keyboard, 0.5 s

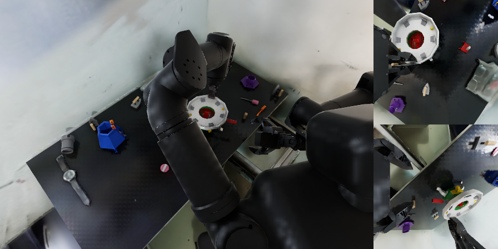R 267 740 444, -45 72 53, 6 -57 82, 94. L 113 653 584, 1 100 0, 30 0 95, 4. Camera 767, 1 83 56, 100 -1 0

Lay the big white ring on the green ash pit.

L> f3 z13
